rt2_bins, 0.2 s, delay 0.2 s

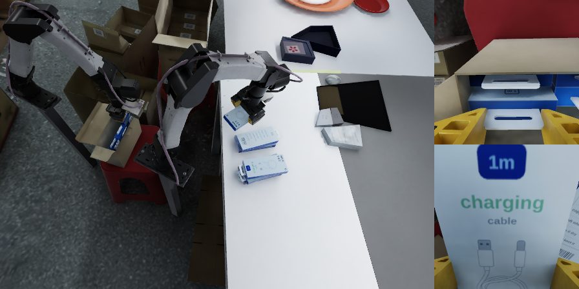R 288 -482 108, 2 13 -99, -38 -92 -13, 66. L 137 -9 -63, 2 -2 -100, -98 -22 -1, 40. Camera -275 -604 865, 46 17 -87, 47 -88 7

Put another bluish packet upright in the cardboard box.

0 126 164 128 143 108 186 90 128 128 128 128 128 128 160
